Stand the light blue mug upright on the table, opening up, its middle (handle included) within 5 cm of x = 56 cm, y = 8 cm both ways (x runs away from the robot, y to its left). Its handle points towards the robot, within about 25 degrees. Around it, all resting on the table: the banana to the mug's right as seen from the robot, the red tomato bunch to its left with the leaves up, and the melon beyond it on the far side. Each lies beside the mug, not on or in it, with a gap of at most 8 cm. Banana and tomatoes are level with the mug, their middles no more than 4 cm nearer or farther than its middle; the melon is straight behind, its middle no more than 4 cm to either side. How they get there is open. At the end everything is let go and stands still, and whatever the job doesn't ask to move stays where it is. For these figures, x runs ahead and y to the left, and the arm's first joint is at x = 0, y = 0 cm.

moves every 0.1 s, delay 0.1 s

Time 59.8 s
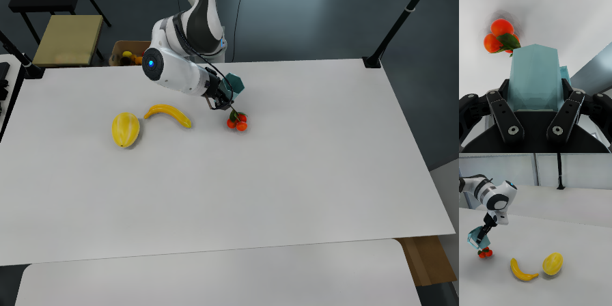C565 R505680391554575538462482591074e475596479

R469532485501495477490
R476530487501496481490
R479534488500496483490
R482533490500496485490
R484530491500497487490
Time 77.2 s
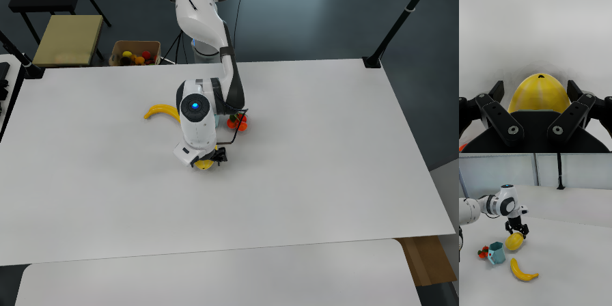C565 R486712337501600500400501496090e481623455

R497502502
R498501503
R499500503
R500500502
R501499502
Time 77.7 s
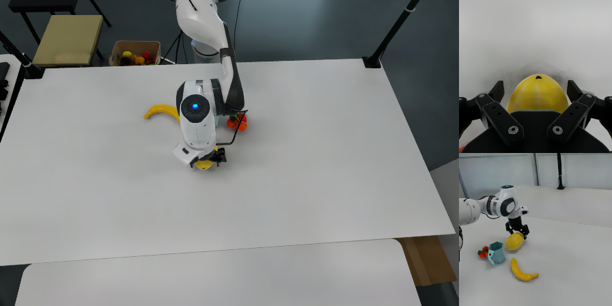C565 R485713337500600500400500497090e481623455

R501498502
R500498502
R500498502
R500498502
R500498502
R500498501
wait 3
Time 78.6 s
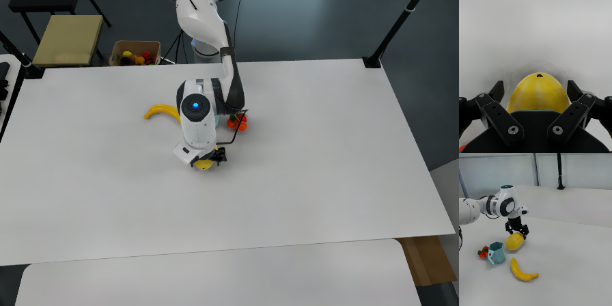C565 R485712337500600500400500497090e482622456

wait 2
R500481500
R500462500
R500443510
R501431520
R503434538
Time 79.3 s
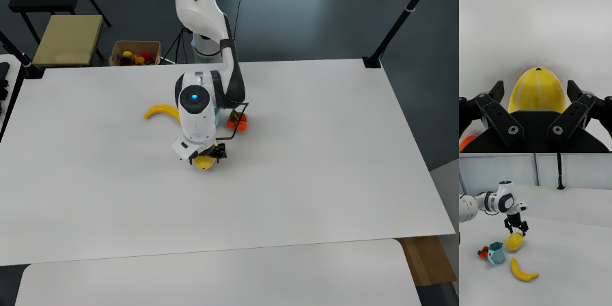C565 R485703337500600498400500497090e481618458

R505443554
R506454568503500500500
R506460576504500500500
R506466572503500500500
R505471566
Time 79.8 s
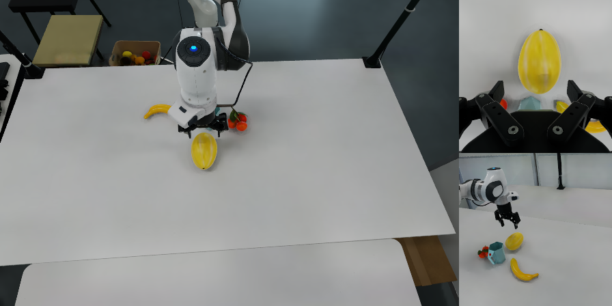C565 R486682353500600499400500496090e482601472

R505479552
R504485539
R504492523
R504497510
R504500502
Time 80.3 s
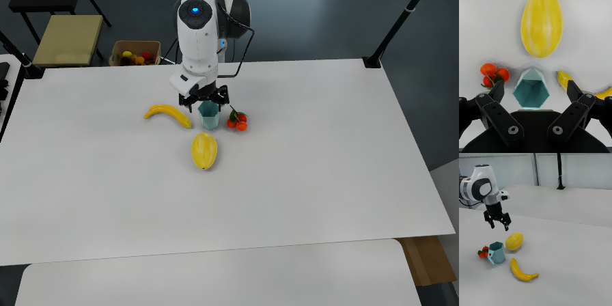C565 R487675370499600501400499496090e481590488

R504500497
R505500495
R505498495
R504498495
R503498496
